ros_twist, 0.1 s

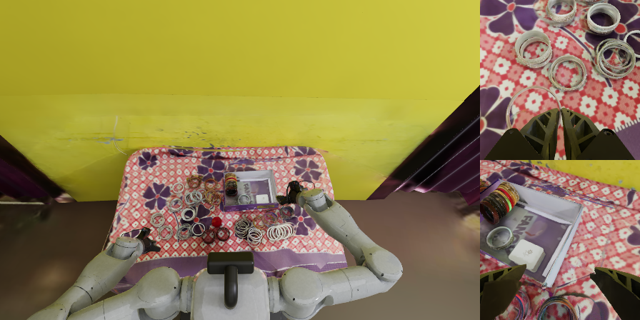R 477 -263 141, 56 32 -76, 48 -87 -1, 79. L 260 366 72, 42 -13 -90, -29 -96 0, 2. Camera -99 -5 1279, 56 -2 -83, -1 -100 3

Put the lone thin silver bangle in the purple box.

right_twist: {linear: {x: 0.000, y: 0.000, z: 0.000}, angular: {x: 0.00, y: 0.00, z: 0.00}}
right_gripper: {position: 0.079}
left_twist: {linear: {x: 0.155, y: -0.220, z: 0.062}, angular: {x: -0.02, y: -0.03, z: -0.07}}
left_gripper: {position: 0.000}
